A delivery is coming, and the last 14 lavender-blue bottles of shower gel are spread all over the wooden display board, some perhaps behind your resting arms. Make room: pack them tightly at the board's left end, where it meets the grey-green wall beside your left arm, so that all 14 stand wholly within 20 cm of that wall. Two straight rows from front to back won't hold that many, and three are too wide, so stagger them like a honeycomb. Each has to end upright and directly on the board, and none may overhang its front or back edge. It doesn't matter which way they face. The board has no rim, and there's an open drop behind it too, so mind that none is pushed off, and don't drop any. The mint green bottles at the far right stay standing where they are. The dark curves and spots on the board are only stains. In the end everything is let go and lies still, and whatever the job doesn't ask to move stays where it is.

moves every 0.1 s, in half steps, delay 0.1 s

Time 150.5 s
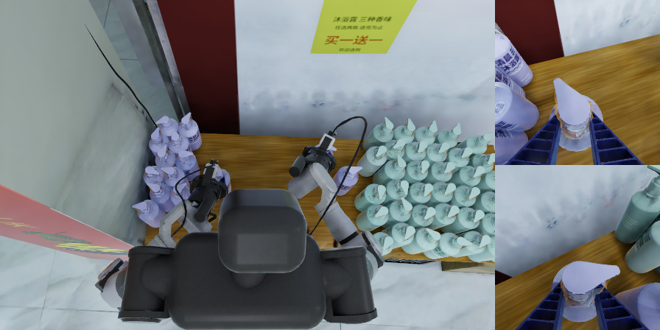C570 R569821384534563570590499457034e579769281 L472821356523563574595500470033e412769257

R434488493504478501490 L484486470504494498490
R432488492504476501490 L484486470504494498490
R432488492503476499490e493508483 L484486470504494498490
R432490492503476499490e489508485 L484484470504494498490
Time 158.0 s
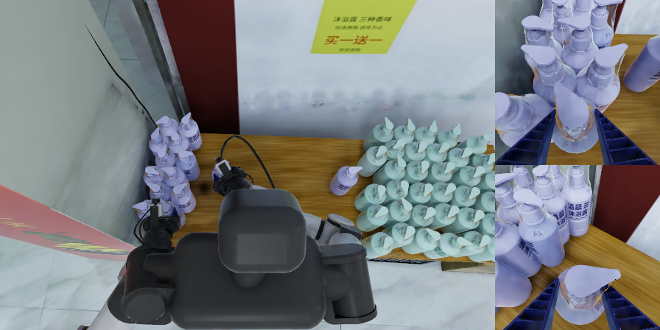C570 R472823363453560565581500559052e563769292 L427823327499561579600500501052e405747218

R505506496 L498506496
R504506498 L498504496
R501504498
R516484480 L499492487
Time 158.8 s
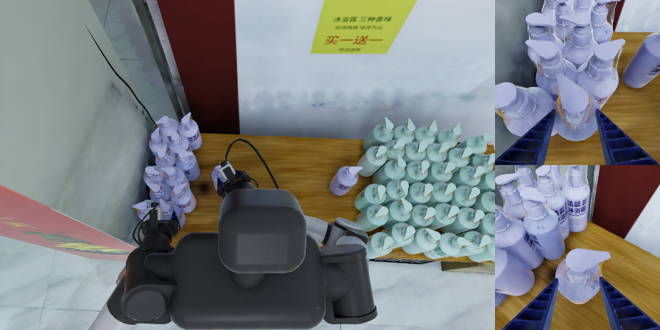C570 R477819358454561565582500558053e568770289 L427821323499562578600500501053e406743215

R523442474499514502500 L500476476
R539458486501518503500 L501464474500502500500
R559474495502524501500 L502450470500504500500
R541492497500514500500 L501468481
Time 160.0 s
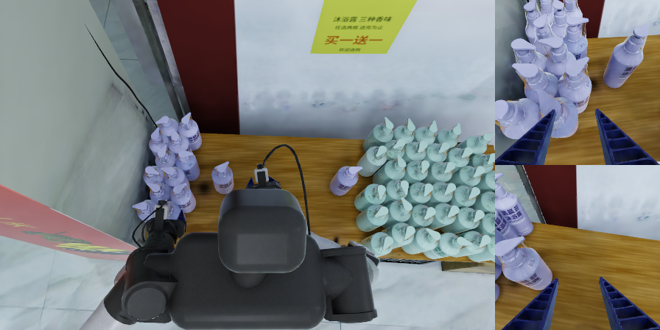C570 R511809353487561578599500516054e576772272 L437809322507562578600500491053e401738216

R570500497500526500500 L537498523501508498505
R569500499500526500500 L535500524501506498505
R573502497500526500500 L532500524500506500500
R572500498500526500500 L534502521500508500500
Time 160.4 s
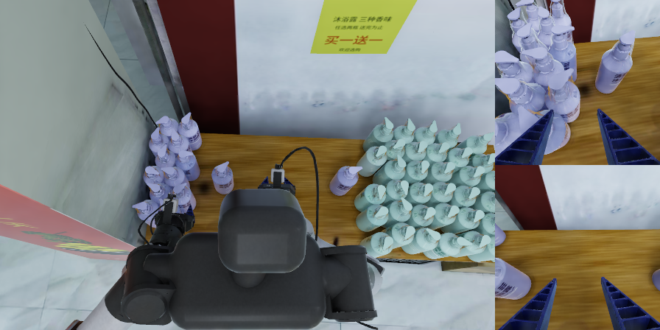C570 R526809352502561579600500497058e579772267 L444809327511562578599500486057e401745222

R573502497500526500500 L535500524500508500500
R572500498500526500500 L533504523500506500500
R573500497498526499500 L535500524500508500500
R572498498500526500500e500500476 L534502521500508500500
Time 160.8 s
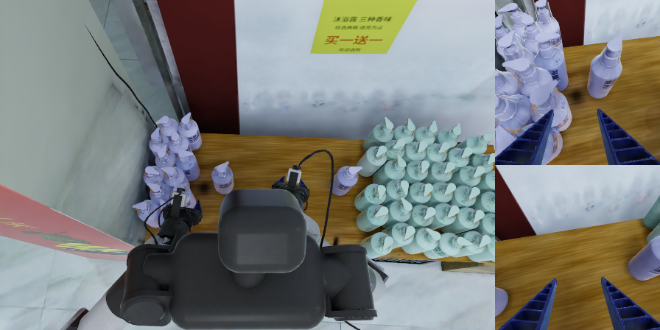C570 R541810352517561577598500478058e580771263 L451809332515562577598500481058e401751228

R573500497502526501500e499500473 L533500523500506500500
R571500496500526500500 L533504523500506500500
R570500497500524500505 L535502524500508500500
R570500497500526500505 L533502523500508500500
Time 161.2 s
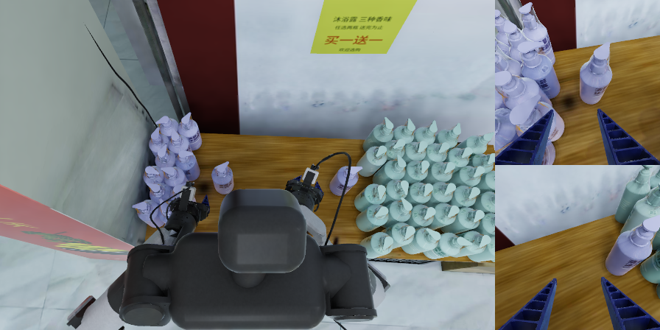C570 R556810351531561572592500460059e580771259 L457809337519562576597500476058e402756235

R574502495500526500500 L533500523500508500505
R570502497500526500500e490502486 L531502522500506500505
R544502496498516499500e486504485 L520502514
R537502496500512500500 L518502510500504500500
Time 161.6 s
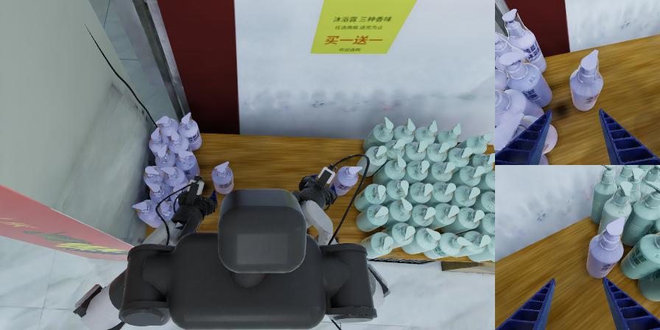C570 R569810351543561566583500445062e580771257 L464809342522561576596500472062e403761242

R543502498500514500500 L521502512
R543502498500516500500 L520500514500504500500
R528500498500510500500 L514502507
R522500500500508500500e486504493 L508502506
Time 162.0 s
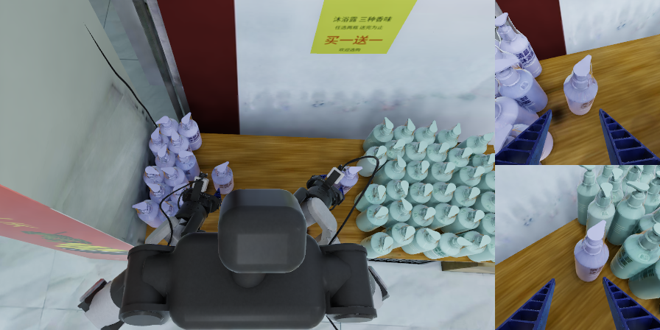C570 R577810350550561561578500437062e579771256 L467809344524561575595499469062e405763246

R522500500500508500500e483506493 L509502504499502502500
R520502499500508500500 L509502504
R517500500 L509502504
R513500499500506500500 L505502503500502500500
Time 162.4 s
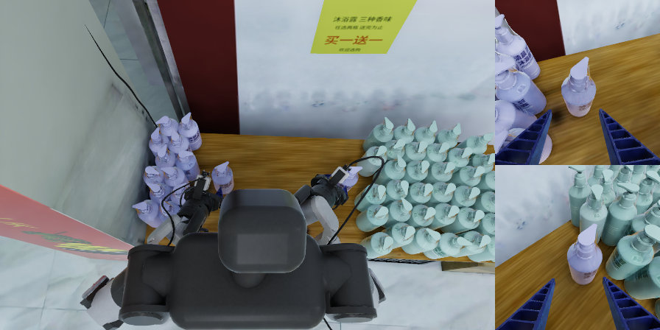C570 R581810350553561559575500433062e578772256 L469809345525562575595500469062e405764248

R513500499 L505502503
R512500501500504500500 L505500503
R513500502500504500500 L508500503
R509500501 L504502501500502500500
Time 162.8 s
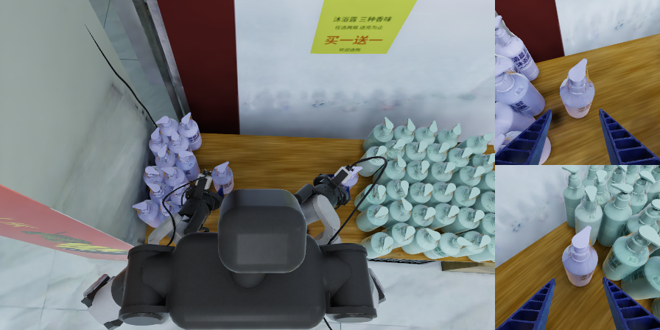C570 R584810349554562557572500431062e578772256 L470809346525562575595500468062e406764249

R504498501 L502502501
hold
Re492502497
Re492502497
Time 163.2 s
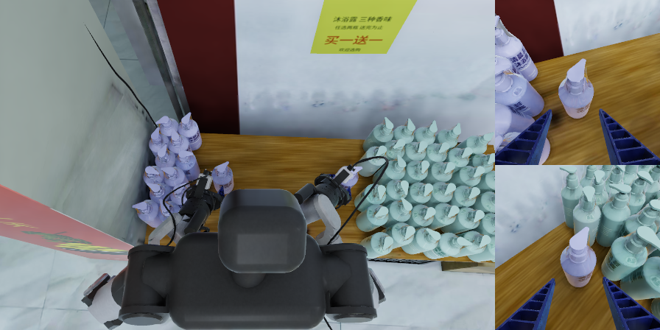C570 R584810349555562557572500431062e578772256 L470810346526562574595500468062e406764249

hold
hold
hold
R514514515 L506514519
R527530528 L511530537
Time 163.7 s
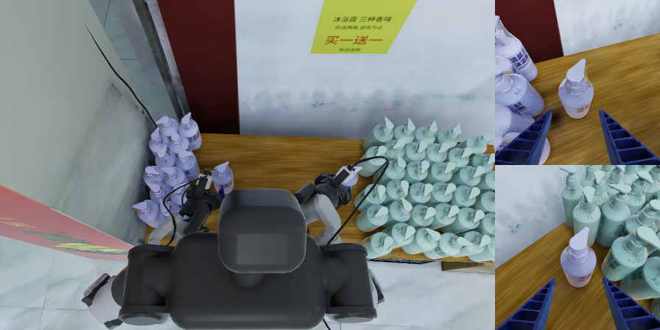C570 R585811350554562557572500431062e577772256 L470810347526562574595500467062e406765250

R536538532 L514538543
R537540535 L515540545
R537540535 L517540546
R537540535 L517540546
